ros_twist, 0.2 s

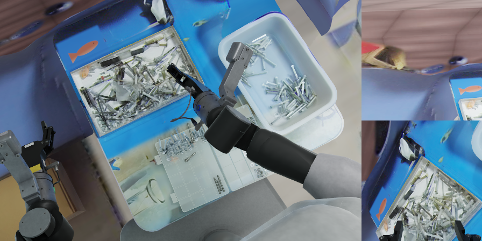R 417 -138 139, 68 -6 -73, -68 -43 -59, 70. L 479 230 195, 82 -12 -56, -15 -99 0, 70. Camera 164 38 1228, 15 -10 -98, -54 -84 0

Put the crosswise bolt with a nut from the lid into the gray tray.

right_twist: {linear: {x: -0.164, y: 0.135, z: -0.148}, angular: {x: 0.38, y: 0.88, z: -0.45}}
right_gripper: {position: 0.070}
left_twist: {linear: {x: 0.000, y: 0.000, z: 0.000}, angular: {x: 0.00, y: 0.00, z: 0.00}}
left_gripper: {position: 0.070}
